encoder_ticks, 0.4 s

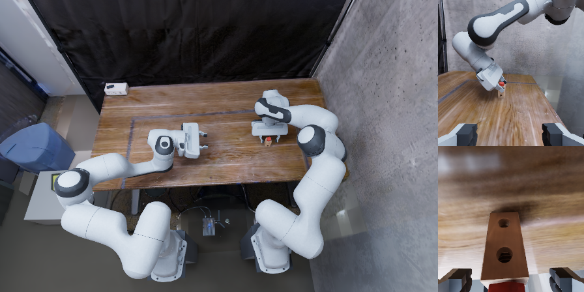R joints 139 -59 -136 -89 -35 84 66, 515 -327 60, -71 0 -70, -6 -100 6, 66. L joints 72 80 -72 -138 1 156 144, 481 39 167, 0 -97 -26, -100 -2 6, 56. Camera -108 5 1221, 46 -3 -89, -7 -100 0
3624,1377,502,1034,1652,3004,2795,66,2872,2964,1226,475,2062,3826,3690,56

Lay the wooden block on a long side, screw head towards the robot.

3747,1215,467,1314,1649,2764,2702,68,2872,2964,1226,475,2062,3826,3690,57
